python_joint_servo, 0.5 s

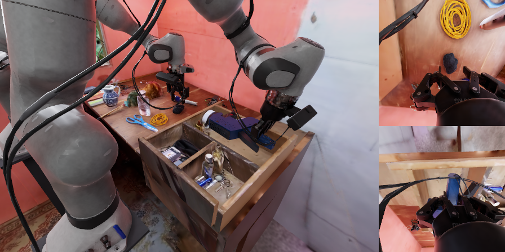R joints 3 17 -28 -122 24 131 -122, 517 -496 118, 2 20 -98, -99 14 1, 34. L joints -13 38 -15 -96 13 133 -37, 609 0 65, 1 1 -100, -7 100 0, 70. Camera -49 -660 538, 62 54 -57, 66 -75 1
right.servo_j([0.056, 0.293, -0.483, -2.132, 0.424, 2.284, -2.129])
right.gripper.move(0.034)
left.servo_j([-0.229, 0.666, -0.267, -1.681, 0.228, 2.315, -0.652])
left.gripper.move(0.070)

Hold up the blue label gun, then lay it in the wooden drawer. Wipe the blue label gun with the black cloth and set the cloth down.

right.servo_j([0.019, 0.392, -0.432, -2.142, 0.515, 2.380, -2.206])
right.gripper.move(0.000)
left.servo_j([-0.212, 0.553, -0.289, -1.671, 0.181, 2.191, -0.621])
